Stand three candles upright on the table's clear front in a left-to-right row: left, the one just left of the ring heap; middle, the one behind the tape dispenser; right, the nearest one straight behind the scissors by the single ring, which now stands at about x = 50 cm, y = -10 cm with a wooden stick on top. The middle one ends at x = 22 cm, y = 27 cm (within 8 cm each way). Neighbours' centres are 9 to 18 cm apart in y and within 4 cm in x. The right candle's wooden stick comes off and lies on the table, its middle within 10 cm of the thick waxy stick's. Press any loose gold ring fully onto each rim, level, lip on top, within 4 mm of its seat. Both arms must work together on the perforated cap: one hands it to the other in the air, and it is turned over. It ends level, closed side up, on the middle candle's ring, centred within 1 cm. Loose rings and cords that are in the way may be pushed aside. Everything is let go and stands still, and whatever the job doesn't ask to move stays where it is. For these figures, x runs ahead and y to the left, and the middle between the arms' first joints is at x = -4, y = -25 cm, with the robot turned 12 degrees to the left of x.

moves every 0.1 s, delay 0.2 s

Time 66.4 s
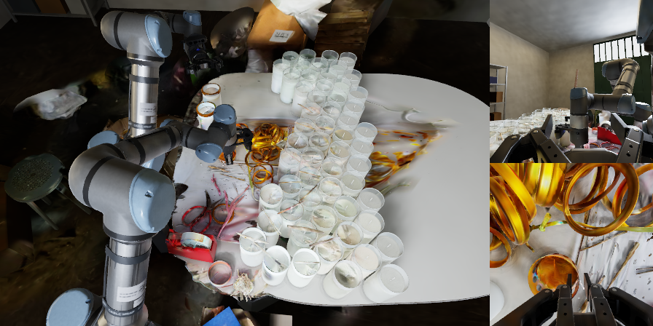C555 R486751428498599510517511402017 L468679481533476409406499466088

R500490500
R500474500
R500459500
R500440504
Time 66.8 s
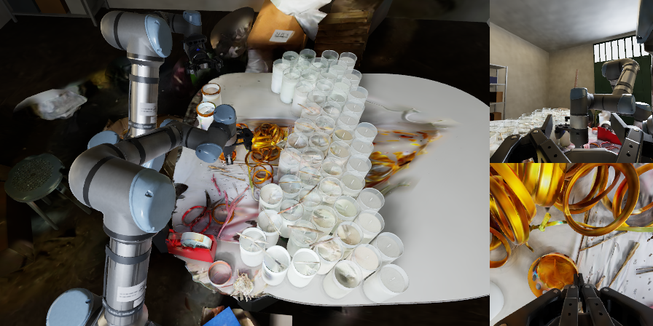C555 R485751428498599510517510402004 L468679481533476409406499466088

R499428506
R498429509
R497434510
R496443511506500502497
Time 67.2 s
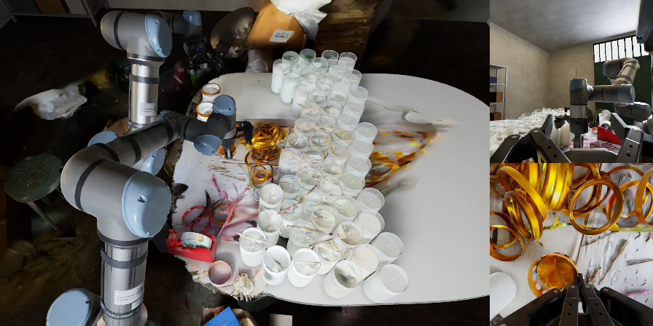C555 R485739429498599510517510402004 L468679481533476409406499466088

R495451512513500505497
R493450517525500509497
R493446522535500512497
R490442528544500515497
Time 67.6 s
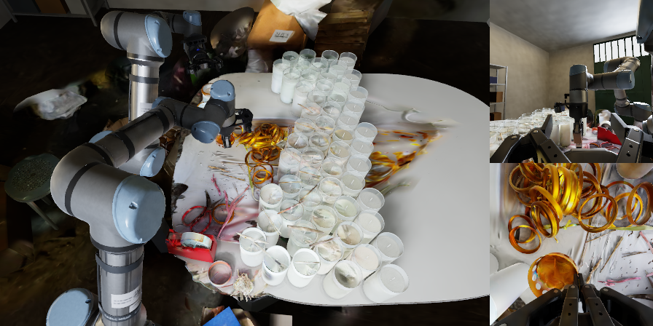C555 R484726431496599514517515402004 L468679481533476409406499466088

R488437533549500517497
R486434536552500518497
R485432538554500519497
R484431539555499519497
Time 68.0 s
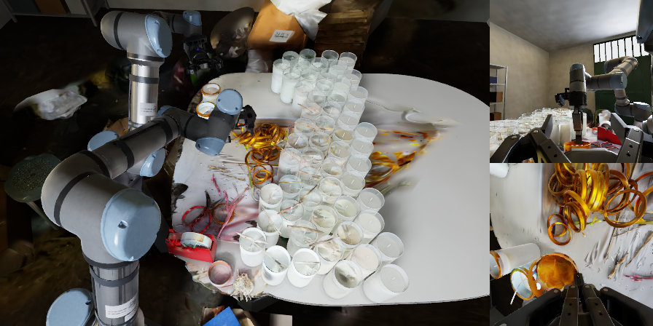C555 R482713438485588546512547413004 L468679481533476409406499466088

R484433538555499519497
R484438535551499518497
R485442531548499517497
R487454523538499513497
